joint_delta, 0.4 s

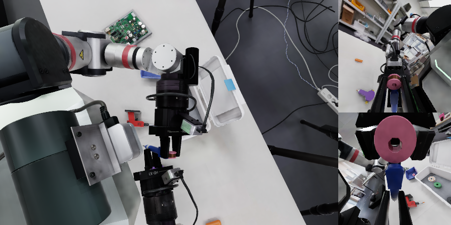R joints -22 -75 77 -133 -40 -23 -74, 121 -27 308, 23 97 -11, 75 -25 -62, 16. L joints -30 26 -21 -116 105 78 119, 174 -47 380, -42 -89 -15, -74 25 62, 27. Camera 182 -23 918, 6 14 -99, 91 -40 0

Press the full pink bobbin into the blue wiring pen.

R500500500500500500500484 L512503497498498502511473
